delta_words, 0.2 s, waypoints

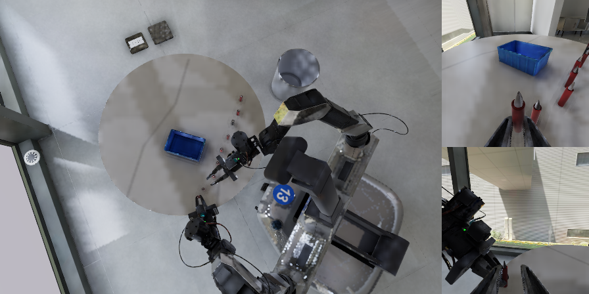R -31 934 59, -78 19 -59, -60 0 80, 21. L -80 1018 -8, -28 61 74, 93 -1 36, 11. Camera 1508, 0 98 19, 100 0 0

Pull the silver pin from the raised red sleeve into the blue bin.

R left 5 down 4 near 4 tipaway 0 close 1 L right 4 up 22 away 10 tipaway 1 cw 5 close 11
